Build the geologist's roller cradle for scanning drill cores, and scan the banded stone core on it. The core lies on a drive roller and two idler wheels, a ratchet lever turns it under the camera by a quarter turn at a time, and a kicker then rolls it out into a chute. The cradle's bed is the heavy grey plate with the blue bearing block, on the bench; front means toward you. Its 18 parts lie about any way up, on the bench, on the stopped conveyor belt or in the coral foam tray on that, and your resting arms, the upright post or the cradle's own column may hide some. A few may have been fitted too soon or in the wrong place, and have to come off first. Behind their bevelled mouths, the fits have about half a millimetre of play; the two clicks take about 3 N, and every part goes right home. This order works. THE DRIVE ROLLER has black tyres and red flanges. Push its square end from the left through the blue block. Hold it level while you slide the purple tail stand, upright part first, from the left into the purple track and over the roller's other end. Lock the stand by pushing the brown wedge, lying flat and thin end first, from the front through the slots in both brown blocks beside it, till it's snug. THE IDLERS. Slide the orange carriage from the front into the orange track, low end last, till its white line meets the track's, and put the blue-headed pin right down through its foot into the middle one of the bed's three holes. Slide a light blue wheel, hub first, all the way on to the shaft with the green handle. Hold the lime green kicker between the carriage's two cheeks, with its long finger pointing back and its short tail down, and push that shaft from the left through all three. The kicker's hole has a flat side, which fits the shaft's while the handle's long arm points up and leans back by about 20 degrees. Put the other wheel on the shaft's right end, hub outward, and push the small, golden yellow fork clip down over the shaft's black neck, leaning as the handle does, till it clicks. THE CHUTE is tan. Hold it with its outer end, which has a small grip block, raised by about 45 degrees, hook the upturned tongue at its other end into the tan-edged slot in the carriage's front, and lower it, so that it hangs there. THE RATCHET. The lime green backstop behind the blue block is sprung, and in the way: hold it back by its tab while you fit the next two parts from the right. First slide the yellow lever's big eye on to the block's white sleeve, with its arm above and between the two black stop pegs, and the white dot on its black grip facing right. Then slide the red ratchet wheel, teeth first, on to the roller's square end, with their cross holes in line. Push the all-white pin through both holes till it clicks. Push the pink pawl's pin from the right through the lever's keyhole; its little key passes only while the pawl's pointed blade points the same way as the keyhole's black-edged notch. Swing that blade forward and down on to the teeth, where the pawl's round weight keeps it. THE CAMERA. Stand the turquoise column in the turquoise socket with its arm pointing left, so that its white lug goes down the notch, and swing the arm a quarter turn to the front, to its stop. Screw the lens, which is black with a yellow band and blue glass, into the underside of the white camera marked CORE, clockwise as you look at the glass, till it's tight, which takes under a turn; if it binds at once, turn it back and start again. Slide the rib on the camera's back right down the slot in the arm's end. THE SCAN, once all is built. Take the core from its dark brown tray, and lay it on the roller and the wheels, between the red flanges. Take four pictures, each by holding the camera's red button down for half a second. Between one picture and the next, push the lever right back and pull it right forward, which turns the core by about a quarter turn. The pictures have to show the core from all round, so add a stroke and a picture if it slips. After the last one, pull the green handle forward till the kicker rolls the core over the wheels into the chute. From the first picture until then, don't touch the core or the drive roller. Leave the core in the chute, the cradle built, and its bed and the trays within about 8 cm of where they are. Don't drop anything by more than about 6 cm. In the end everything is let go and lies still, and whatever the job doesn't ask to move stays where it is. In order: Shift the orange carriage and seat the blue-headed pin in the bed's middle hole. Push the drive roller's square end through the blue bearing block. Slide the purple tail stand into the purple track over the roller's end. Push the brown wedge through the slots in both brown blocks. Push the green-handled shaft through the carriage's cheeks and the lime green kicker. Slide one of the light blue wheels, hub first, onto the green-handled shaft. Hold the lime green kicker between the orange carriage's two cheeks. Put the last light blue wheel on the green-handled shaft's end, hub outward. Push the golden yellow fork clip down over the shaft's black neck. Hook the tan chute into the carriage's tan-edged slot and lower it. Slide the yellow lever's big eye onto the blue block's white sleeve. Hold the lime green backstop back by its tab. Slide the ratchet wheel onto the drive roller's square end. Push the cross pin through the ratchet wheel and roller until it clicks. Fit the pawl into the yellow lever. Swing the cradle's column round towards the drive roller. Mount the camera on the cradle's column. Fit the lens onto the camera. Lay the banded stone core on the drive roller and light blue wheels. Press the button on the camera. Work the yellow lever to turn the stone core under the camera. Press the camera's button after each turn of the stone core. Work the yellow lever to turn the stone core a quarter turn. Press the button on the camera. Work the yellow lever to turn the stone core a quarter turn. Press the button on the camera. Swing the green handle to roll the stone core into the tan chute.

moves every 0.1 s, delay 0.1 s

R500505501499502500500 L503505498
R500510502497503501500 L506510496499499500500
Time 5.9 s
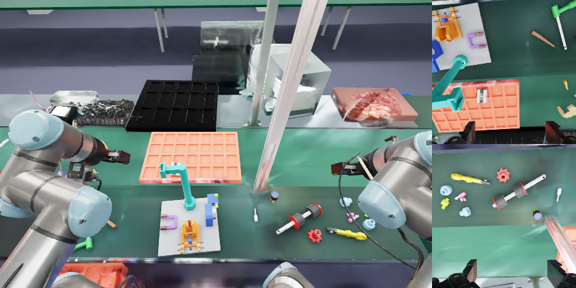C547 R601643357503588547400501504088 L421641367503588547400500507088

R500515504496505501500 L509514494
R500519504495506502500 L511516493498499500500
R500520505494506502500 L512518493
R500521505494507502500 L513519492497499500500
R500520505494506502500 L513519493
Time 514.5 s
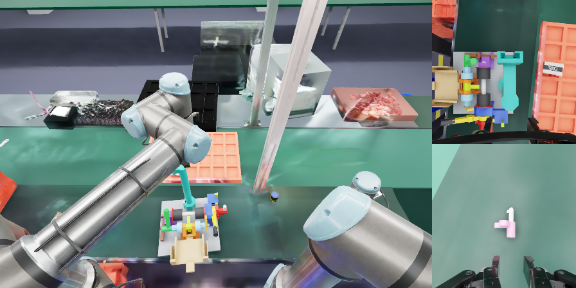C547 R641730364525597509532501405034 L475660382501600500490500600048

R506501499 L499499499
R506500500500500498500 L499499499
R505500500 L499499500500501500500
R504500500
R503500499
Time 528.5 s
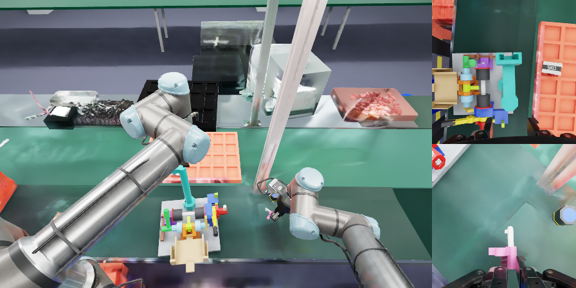C547 R560718358488599511570501571015 L474659381501600501492499600048

R480495499502487501490
R480495499502487501490
R478495498502486501490
R477494498502485501490
R481495499502488501490
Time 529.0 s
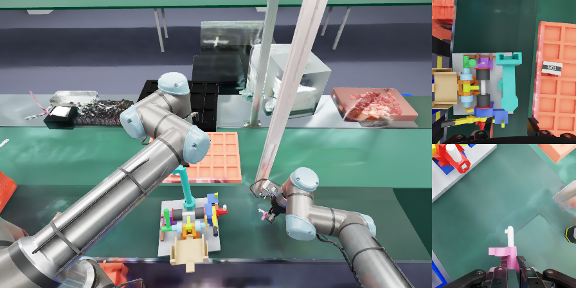C547 R553717357485598511558500581015 L474659381501600501492499600048

R480495499502487500490
R480495499503487500490
R478495499503486501490
R477495499503485501490
R481495499503488501490
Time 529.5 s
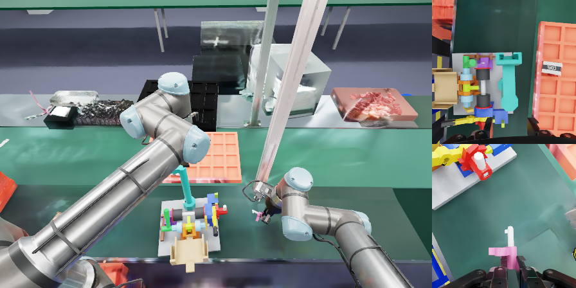C547 R547716356483598511548498588015 L474659381501600501492499600048

R480495499503488501490
R480495499503487501490
R478494499503486501490
R477494499503485501490
R481495499503488500490
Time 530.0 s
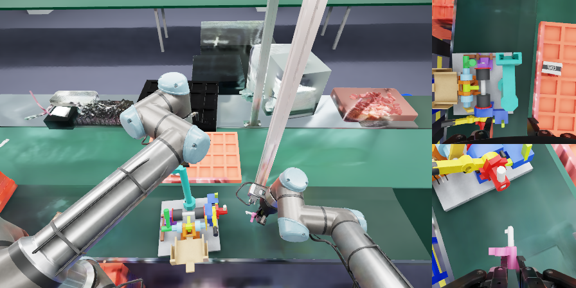C547 R540714356480597511534496594015 L474659381501600501492499600048

R480496499503488500490
R480496499503487500490
R478495499503486501490
R477495499504485501490
R481495499503488501490
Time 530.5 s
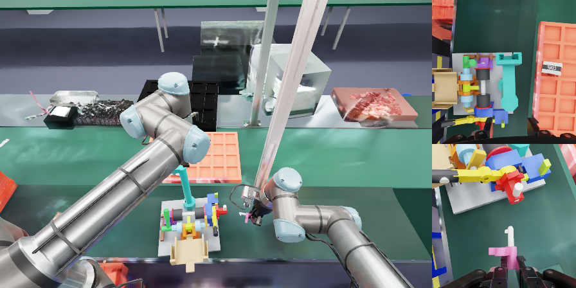C547 R534713355478597511522494597015 L474659381501600501492499600048

R480495499503488501490
R480495499503487501490
R478495499504486501490
R477495499504486501490
R481496500504488501490
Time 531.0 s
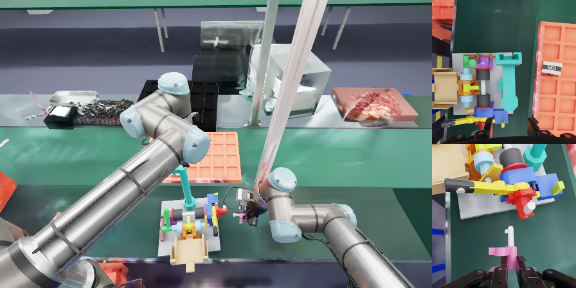C547 R528712355476596511509490599015 L474659381501600501492499600048

R482499500503490500490
R483502501503491500490
R483504501502492500490
R484505501502493500490
R485506501502493500490
